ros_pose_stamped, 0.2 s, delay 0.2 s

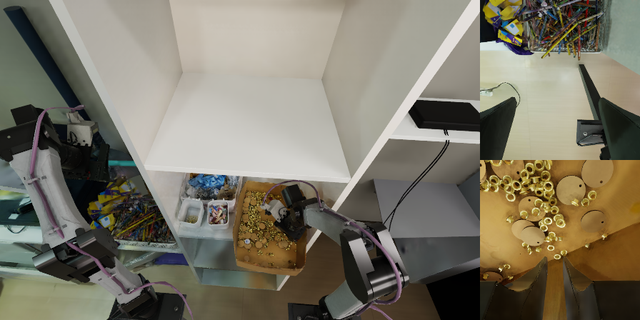R 258 -189 45, 13 14 -98, 82 -58 2, 16. L 273 447 351, 50 3 -86, 0 -100 -3, 87. Camera -93 0 899, 64 3 -77, 7 -100 2
right_pose: {position: {x: 0.2578, y: -0.1885, z: 0.0445}, orientation: {x: -0.883, y: -0.459, z: -0.090, w: 0.034}}
right_gripper: {position: 0.0161}
left_pose: {position: {x: 0.2733, y: 0.4474, z: 0.3514}, orientation: {x: -0.965, y: 0.004, z: -0.261, w: 0.017}}
left_gripper: {position: 0.0870}

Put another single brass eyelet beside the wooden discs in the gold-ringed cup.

right_pose: {position: {x: 0.2562, y: -0.1854, z: 0.0365}, orientation: {x: -0.867, y: -0.489, z: -0.085, w: 0.041}}
right_gripper: {position: 0.0162}
left_pose: {position: {x: 0.2734, y: 0.4474, z: 0.3516}, orientation: {x: -0.965, y: 0.004, z: -0.262, w: 0.017}}
